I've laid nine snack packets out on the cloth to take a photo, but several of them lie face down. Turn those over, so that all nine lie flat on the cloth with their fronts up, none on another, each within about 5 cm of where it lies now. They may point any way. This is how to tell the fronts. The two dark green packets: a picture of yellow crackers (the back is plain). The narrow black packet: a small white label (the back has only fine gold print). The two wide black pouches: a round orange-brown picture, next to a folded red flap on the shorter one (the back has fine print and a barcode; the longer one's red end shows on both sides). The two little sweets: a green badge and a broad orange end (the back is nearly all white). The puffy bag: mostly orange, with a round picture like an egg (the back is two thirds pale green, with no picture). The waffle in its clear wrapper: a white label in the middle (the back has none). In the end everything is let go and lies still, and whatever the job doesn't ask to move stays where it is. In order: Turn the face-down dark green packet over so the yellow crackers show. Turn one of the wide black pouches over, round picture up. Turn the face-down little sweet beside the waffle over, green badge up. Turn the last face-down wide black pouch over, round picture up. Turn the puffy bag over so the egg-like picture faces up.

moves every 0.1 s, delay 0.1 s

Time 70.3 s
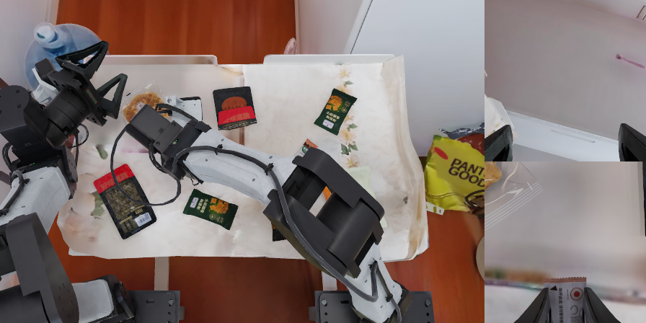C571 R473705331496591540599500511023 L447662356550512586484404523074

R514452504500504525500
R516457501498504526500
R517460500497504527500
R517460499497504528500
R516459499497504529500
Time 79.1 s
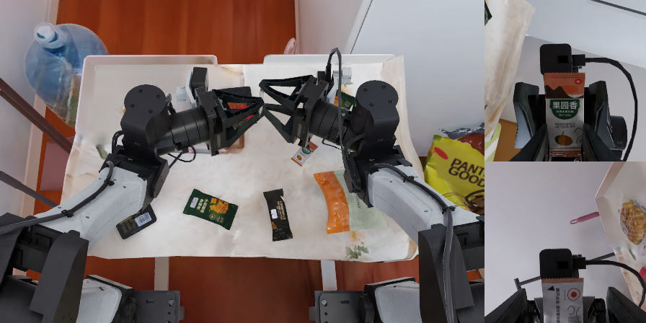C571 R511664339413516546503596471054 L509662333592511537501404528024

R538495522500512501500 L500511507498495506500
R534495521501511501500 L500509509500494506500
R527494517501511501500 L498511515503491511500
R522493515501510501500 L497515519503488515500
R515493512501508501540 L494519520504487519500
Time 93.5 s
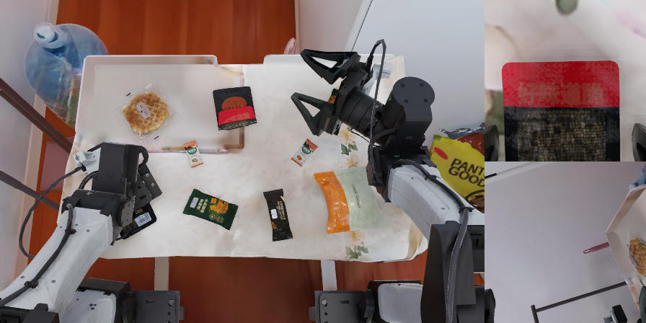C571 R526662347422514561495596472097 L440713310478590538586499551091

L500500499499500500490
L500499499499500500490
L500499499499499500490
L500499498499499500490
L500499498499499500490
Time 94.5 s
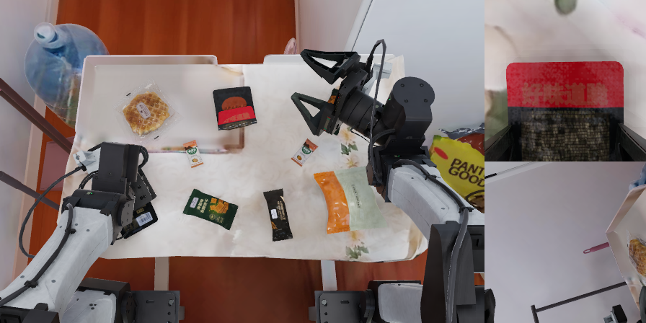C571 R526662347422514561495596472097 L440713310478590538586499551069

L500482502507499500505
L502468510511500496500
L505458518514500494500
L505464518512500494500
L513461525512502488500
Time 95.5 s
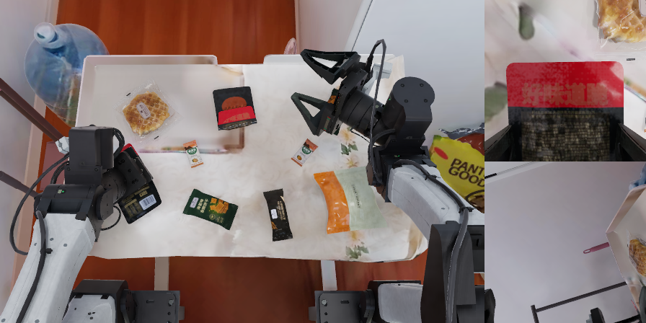C571 R526662347422514561495596472097 L447697315501588547583473549069

L538462526508506471500
L539462526507505470500
L539461526507504470500
L539459527508504470500
L539459527508504470500
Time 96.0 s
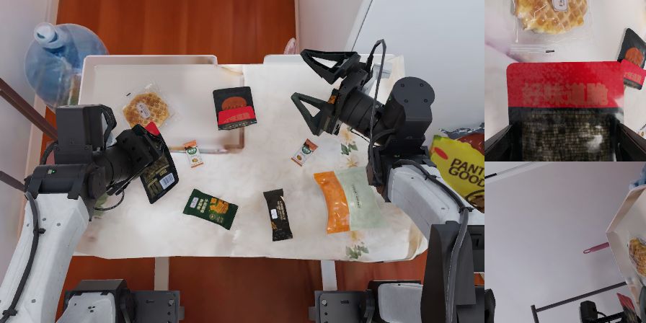C571 R526662347422514561495596472097 L460688323532581549572445543069

L539459526508504469500
L540460524507504469500
L541460521506504469500
L542462518504505470500
L542466514502506471500
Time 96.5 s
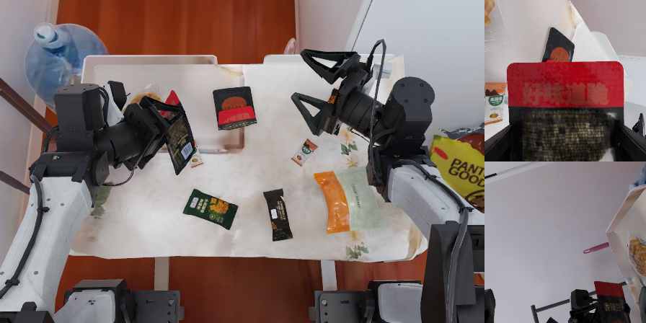C571 R526662347422514561495596472097 L472678334558559556549420534069

L540472509500506473500
L537477505498506475500
L534484500496506477500
L532487500495505478500
R493500498500496500500 L530488498495505480500
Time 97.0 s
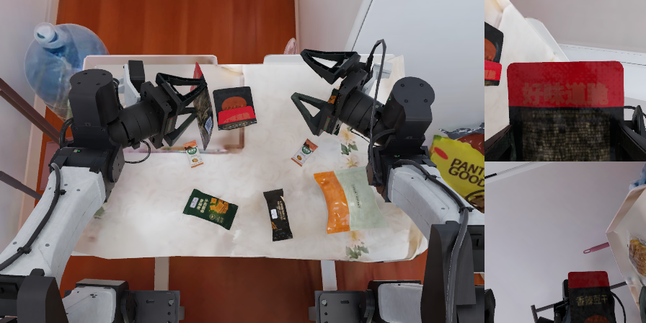C571 R526662347422514561495596472097 L484669341575535557525406525069

R486500496500493500500 L529490497494506481500
R477500492500490500500 L526492496494506484500
R471502489500488499500 L523494495494506487500
R470505487499488499500 L519495494495505490500
R474506488499490499500 L516494494496504491500
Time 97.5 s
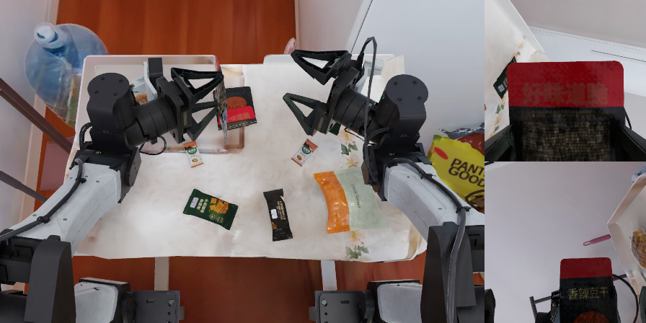C571 R521660345418513556497596474097 L492666342582520554507404525069

R482507492498493499500 L513495494497504494500
R485507493498494499500 L512496494498504495500
R486507493498495499500 L511495495499504496500
R485506492498495500500 L511495494499504496500
R486506492498496500500 L511495494500504496500
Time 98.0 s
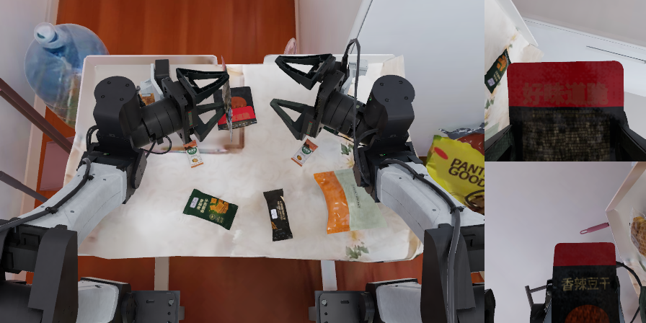C571 R515660343415513551499596474097 L495666342584517552502404528069

R487507492498497499500 L511494494500504496500
R488507492498497499500 L511495494499504497500
R489506492498498500500 L511495494500504497500
R492506494 L509494495500504497500
R494507495 L508495495500503498500
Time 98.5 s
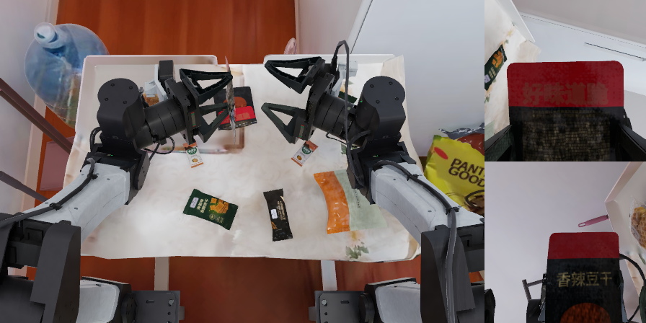C571 R511660341413513548500596474097 L496666342585515551500404528069

R496507495 L507495495500503498500
R496507495 L507495495501503498500
R496508495 L507494495501503498500
R496508495 L507495496500503499500
R496508495 L507495496500503499500
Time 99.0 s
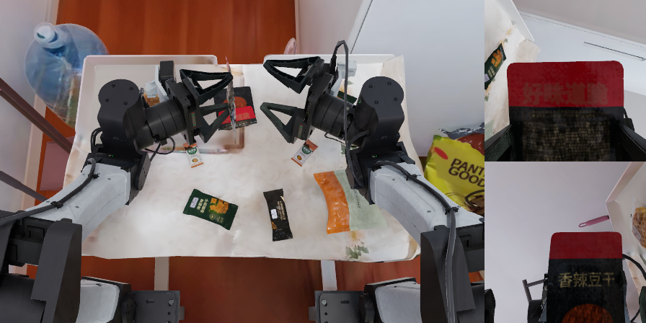C571 R511660341413513548500597474097 L496666342585514551499404528070

R496508495 L507494496501503499500
R496508495 L507493496501503499500
R498508495 L507493496501503499500
R499508496 L507493496501503499500
R499506497 L507493496501503499500
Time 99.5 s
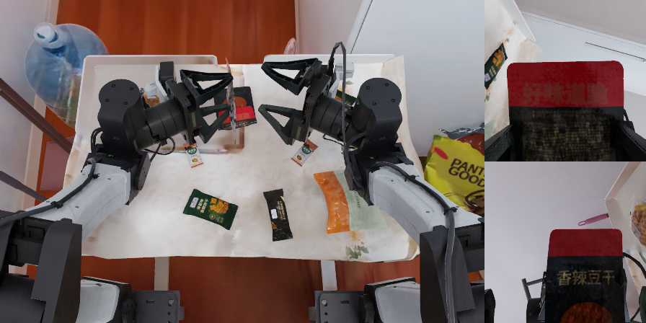C571 R510660341413513547500596473097 L496666342585515551500404529070

R499505498 L507493496501503498500
R500504498 L507493496502503498500
R500504498 L507493496502503499500
R500504498 L507494496501503499500
R500504498 L507494495501503499500
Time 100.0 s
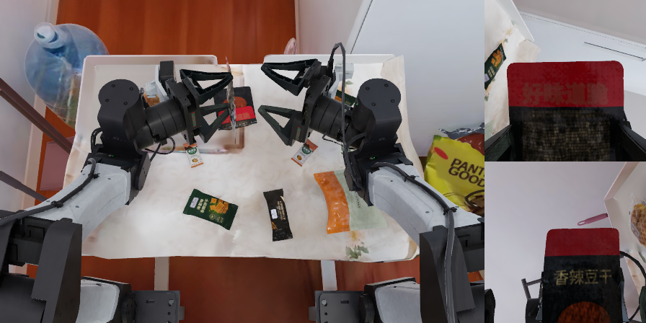C571 R510661340413513547500596473097 L496666342585514551499404528070

R500504498 L507494495501503499500
R500504498 L507494496501503499500
R500503499 L507494496501503499500
R500502499 L507494495501503499500
L507494496501503499500
L507494496501503499500
R490501493500496499500 L507494496501503499500
R482501488500494499500 L507494495501503499500
R484501489500494500500 L507494496501503499500
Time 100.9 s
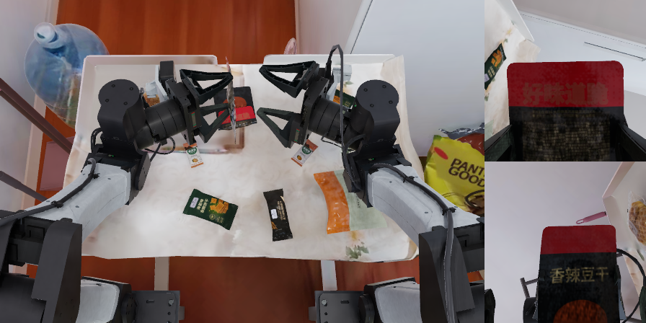C571 R508661339412514545501596472097 L497666342585514551499404528070

R486500491500495500500 L505494496
R488501491500495500500 L505494497
R488501491500495500500 L505494497
R490501493500496500500 L504494497
R493501495 L504494497
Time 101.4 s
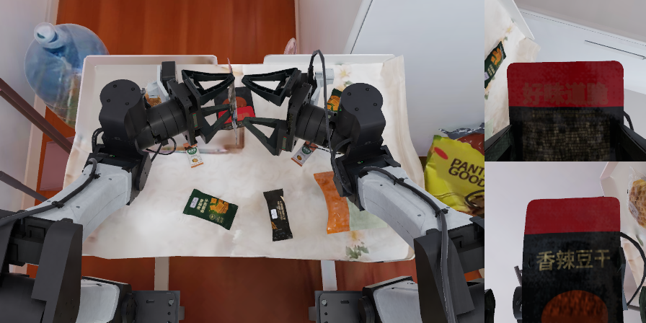C571 R502661335409514539503596472097 L497666341585514550499404528070

R493501495500497500500 L504494497
R493501495 L504494497
R492501494500497500500 L504494497
R493501494 L504495498
R495500496 L503495498
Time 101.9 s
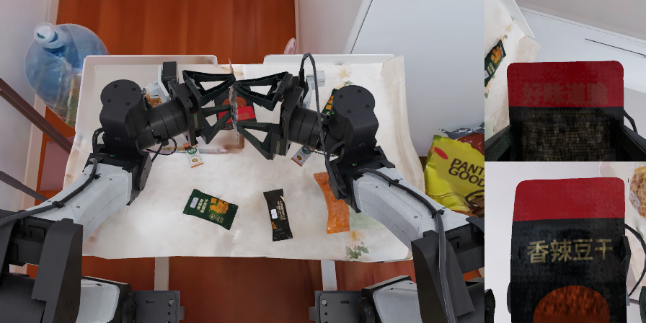C571 R499662333408514535504596472097 L498666341586514549500404528070

R498500498 L501495500
L501495500
L501495500
L500495500
L500495500
L500495500
L500495501
L500495501
L500495501
L500495501
L500495501
L500495501
L500495501
R500500500500499500495 L500495501
R500500500500499500495 L500495501
R500500500500499500490 L500495501
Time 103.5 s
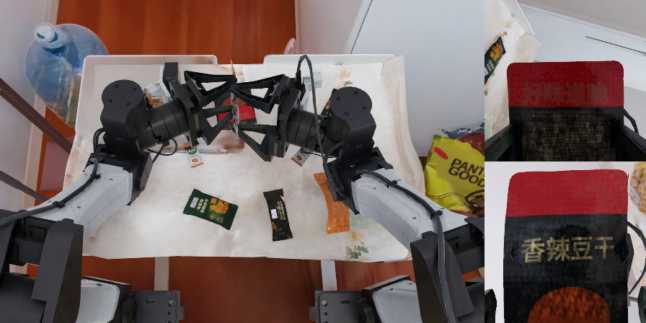C571 R498662332407514535504596472094 L498666340586514549499404529070

R500500501500500500490 L500496501
R500500501500500500490 L500497501
R500500501500500500490 L501497501
R500500501500499500490 L500497501
R500500501500499500490 L500498501
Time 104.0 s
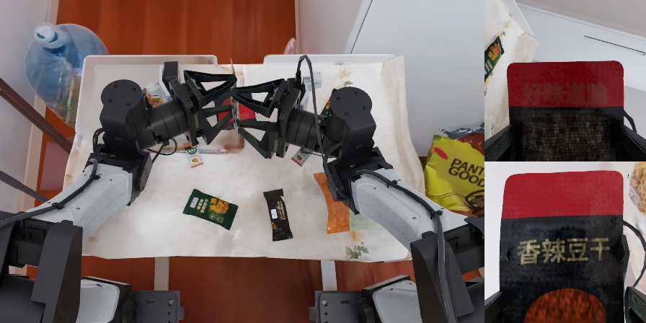C571 R498662332407514535504596472076 L498665340586514549499404528070

R500500501500500500490
R500500501500500500490
R500500501500500500490
R500500501500500500495
R500500501500500500495
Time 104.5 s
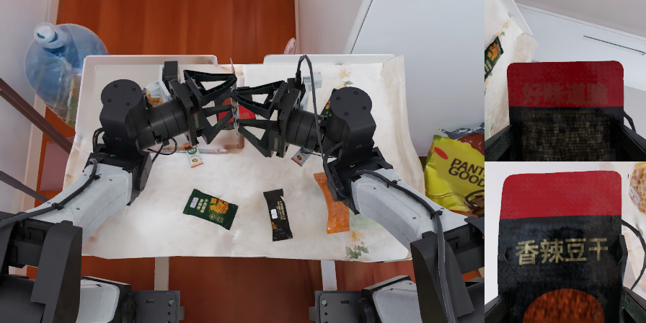C571 R498662332407514535504596472070 L498665340586514549499404528070

R500500501500500500495 L500499501500500500528
R500500501500500500505 L500499500500500500528
L500500500500500500515
hold
hold
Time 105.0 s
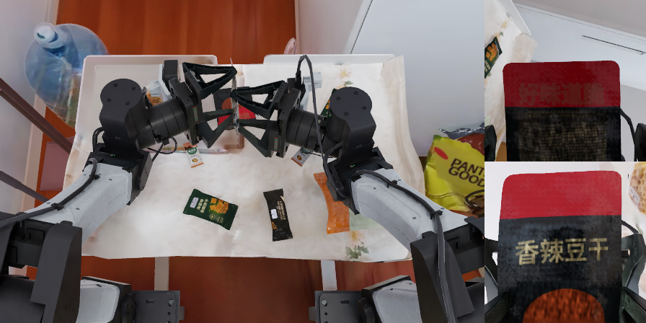C571 R498662332407514535504596472070 L498664341586513549499404527097

hold
L490501506500498500500
L479501511500497500500
R496503498503498496500 L468500516500494500500
R491506495505496492500 L460501519500491500500
R489506493507495490500 L463503517499491500500
R486499494512493489500 L461503516500490501500
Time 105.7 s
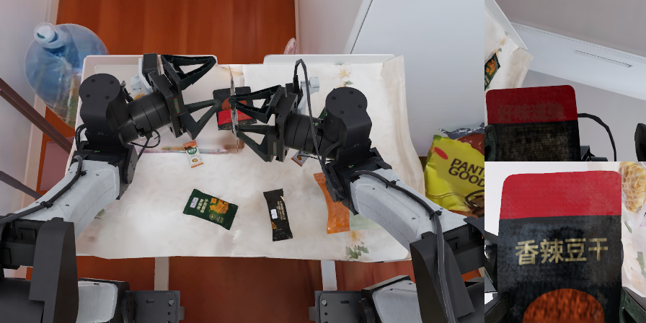C571 R497666331407520532510595469070 L489663345583512555496404527097

R485495495515493488500 L459502515500489501500
R484493495517492489500 L459502514500489501500
R484492495519492489500 L458500513501488501500
R484494495518492488500 L456498511502488501500
R484495495517493488500 L456498510502487501500
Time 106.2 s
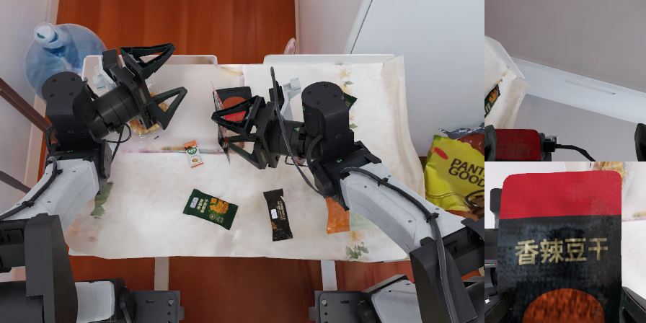C571 R491671327409534524528593477070 L472662351573512567492404526097

R484494496518492489500 L455496507502487501500
R485495497517492488500 L455494506502486501500
R485496497517492488500 L454494505503486501500
R484498497516492488500 L454495503502486501500
R483500497516493488500 L452496501502485501500
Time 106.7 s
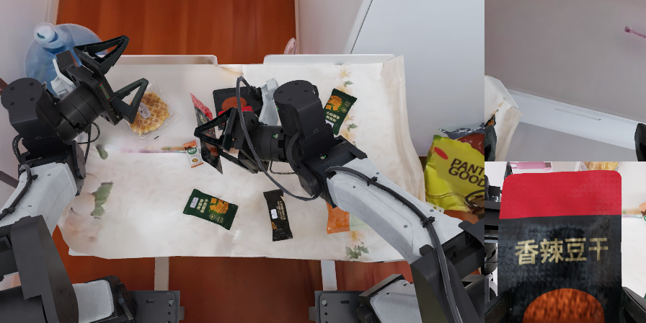C571 R485673322414546520546589493070 L454660354560511579488403522097

R483503497514493488500 L452495499502484501500
R484505498514493487500 L452495497501484501500
R484506498513493487500 L452496496501483500500
R484505499513493487500 L452498495501483500500
R483504499513493487500 L451500493500482500500
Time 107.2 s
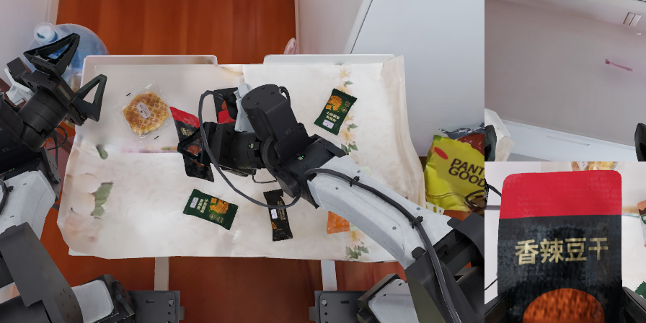C571 R479676318421558517560579509070 L436657354544508589485402516097

R482504499513493487500 L451502491500482499500
R482504499513493487500 L451502489500482499500
R482505498514493486500 L452508488498482498500
R481506498514493486500 L452513486497482497500
R482505499513493487500 L457514486496483497500
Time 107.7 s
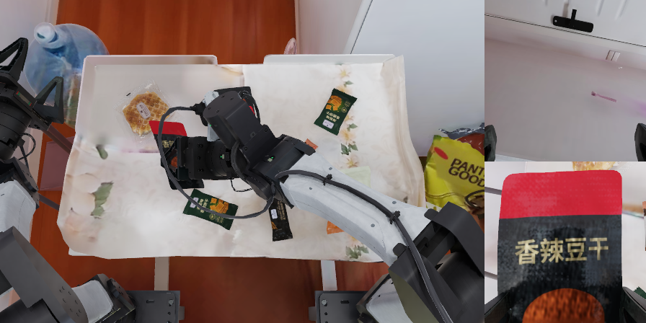C571 R471679315430570517571566524070 L417655351525506597483402511097

R479506499514492486500 L466522490495487496500
R476507498515492484500 L475528493493490494500
R471508496517491482500 L484528496494493494500
R470509496518491481500 L488526497494494495500
R470510498518491482500 L491523497495495496500
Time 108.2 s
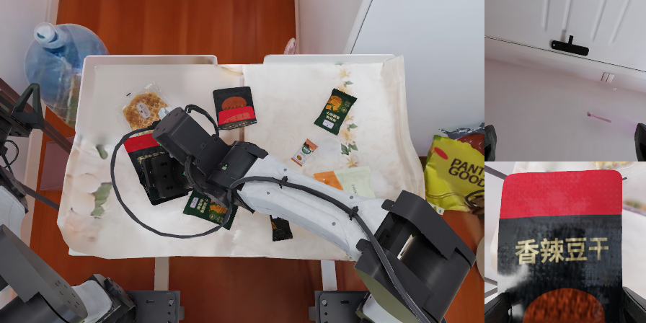C571 R461684310444580520579545542070 L408656349515508599480403511097

R471510500518492483500 L492522497495496496500
R472514500517492483500 L492522497495496496500
R472517499516492483500 L492521496495496496500
R479525498514493483500 L493521496495496496500
R486529498511495484500 L493521497495496496500
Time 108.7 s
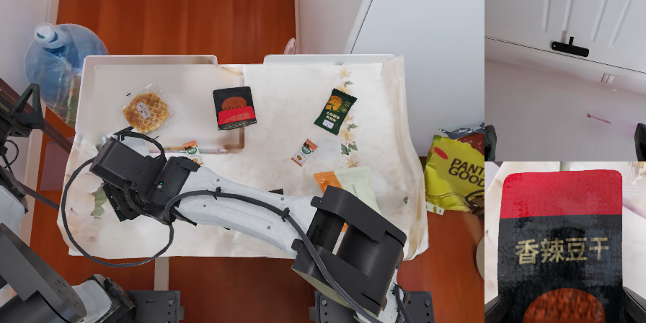C571 R448692306460587528579518558070 L407657349514508599480403511097

R493528498509496486500 L493521497495496496500
R499522500506497489500 L493521497495496496500
R503516501504498492500 L493521497495496496500
R503512501503499494500 L493521497495496496500
R503511500502499495500 L494519497496496497500
